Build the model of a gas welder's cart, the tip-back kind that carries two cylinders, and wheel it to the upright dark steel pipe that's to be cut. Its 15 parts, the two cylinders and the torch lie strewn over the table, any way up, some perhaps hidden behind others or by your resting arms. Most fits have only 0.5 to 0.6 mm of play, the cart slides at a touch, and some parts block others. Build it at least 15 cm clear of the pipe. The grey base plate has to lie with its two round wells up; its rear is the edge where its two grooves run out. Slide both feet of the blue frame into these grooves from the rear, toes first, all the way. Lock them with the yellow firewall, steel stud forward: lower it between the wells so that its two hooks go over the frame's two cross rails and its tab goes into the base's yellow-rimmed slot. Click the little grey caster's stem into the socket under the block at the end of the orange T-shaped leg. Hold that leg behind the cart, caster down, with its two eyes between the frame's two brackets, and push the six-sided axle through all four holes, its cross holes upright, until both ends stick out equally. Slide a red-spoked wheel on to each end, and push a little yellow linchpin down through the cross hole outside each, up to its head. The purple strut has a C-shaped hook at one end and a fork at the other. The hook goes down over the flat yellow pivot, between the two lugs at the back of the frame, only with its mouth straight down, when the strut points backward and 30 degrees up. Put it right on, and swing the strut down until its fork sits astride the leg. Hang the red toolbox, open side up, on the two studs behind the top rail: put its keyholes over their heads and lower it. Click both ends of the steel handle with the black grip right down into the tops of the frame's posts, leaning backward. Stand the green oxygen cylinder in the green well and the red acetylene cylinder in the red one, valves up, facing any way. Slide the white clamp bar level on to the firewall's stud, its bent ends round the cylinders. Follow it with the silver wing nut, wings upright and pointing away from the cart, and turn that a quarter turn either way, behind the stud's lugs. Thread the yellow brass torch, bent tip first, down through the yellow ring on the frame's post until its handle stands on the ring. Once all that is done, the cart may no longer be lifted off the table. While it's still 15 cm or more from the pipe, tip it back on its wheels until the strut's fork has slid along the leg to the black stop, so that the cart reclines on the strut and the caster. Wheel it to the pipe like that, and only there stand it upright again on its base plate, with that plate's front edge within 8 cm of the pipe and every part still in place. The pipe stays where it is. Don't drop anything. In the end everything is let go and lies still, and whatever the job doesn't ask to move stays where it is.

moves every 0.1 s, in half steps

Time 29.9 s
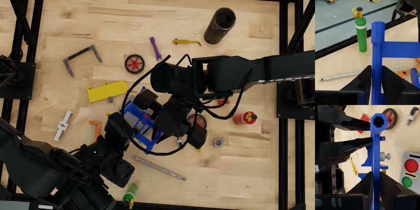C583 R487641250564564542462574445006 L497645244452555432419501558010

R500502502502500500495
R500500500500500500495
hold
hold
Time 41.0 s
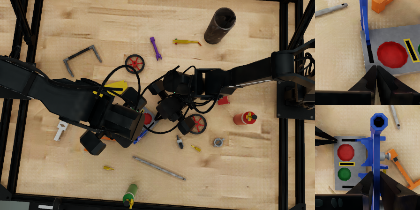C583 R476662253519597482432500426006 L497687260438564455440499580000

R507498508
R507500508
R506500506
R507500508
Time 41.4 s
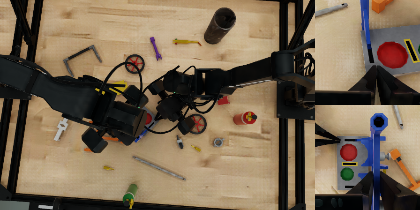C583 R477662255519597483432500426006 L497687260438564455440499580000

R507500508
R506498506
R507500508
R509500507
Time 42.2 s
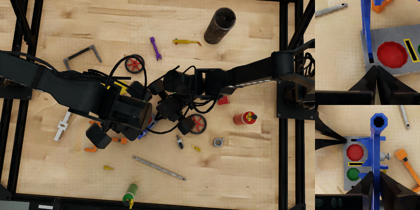C583 R480662257519597482432500426006 L497687260438564455440499580000

R507500508
R506500506
R507500508
R507500508
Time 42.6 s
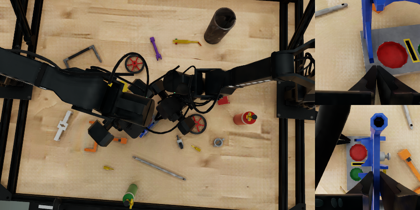C583 R481662258519597482432500426006 L497687260438564455440499580000

R507500508
R506500506
R504500504
hold
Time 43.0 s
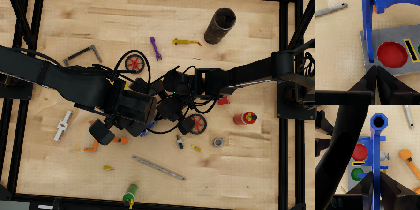C583 R481662259519597482432499427006 L497687260438564455440499580000

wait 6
R500498500500500502514 L506484506
R500498500500500502513 L513468509
R500500500500500500510 L523464518
R496502498 L528462522
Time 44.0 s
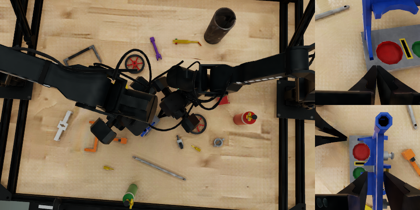C583 R482662260519597483433500426017 L500683262438565455441499580000

R496502498 L530476524
L529484520
R494480502 L517490511
R488460507 L504494502
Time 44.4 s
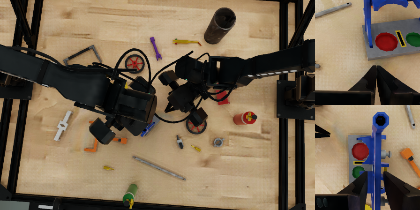C583 R482661260519597483432500426017 L505680266438565455441499581000

R487444521500490498540 L498496500
R484440531498482498540 L498496500
R488462525498484500534 L498494500
R480474525498478500515 L498496500
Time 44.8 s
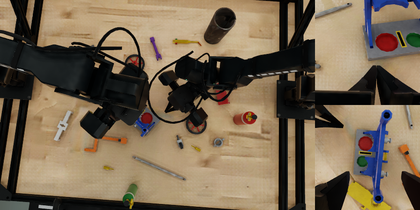C583 R478650265521596483440499420062 L505680266438565455441499580000

R466478532496468502505 L498496500
R446490536496460504500
R436504528495460508500
R457510515497476508500
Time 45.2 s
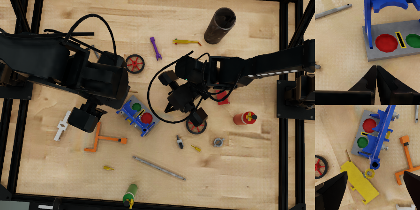C583 R469648271521597487462496408064 L505680266438565455441499580000

R461520513499478510500
R451534513499474512500
R457530513499478510500
R463536515501476512500
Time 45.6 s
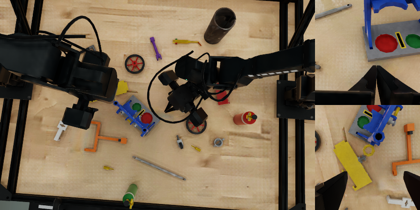C583 R460653273516598489477493403064 L505680266438564455441499580000

R461548517501470514500
R473538514501476510500
R481536515501476510500
R479546521501470512500
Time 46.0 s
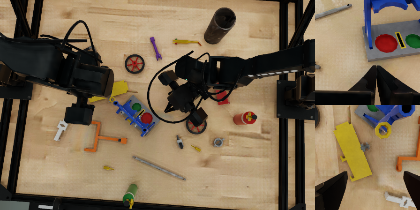C583 R456659276511599492491493401064 L505680266438564455441499580000

R478558528501462514500
R486556527501462512500
R493534518501478508500
R497530514500484506500
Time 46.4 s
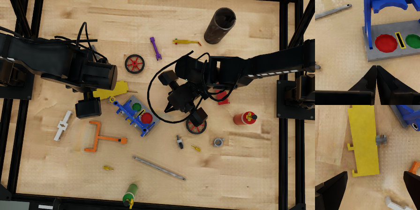C583 R452670281504600495517494402064 L505680266438564455441499580000

R501532512500484504500
R499534512500484504500
R499526512502486502500
R501516508502492502500
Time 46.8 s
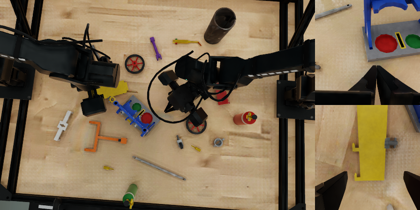C583 R452675284502600496526495404064 L505680266438564455441499580000

R500516504
R500514500
R500514500
R500512500
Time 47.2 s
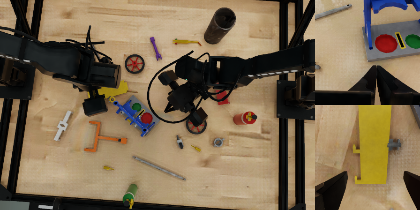C583 R452678284502600496527496404064 L505680266438564455441499580000

R498512500
R498510500
R500510500
R500508500
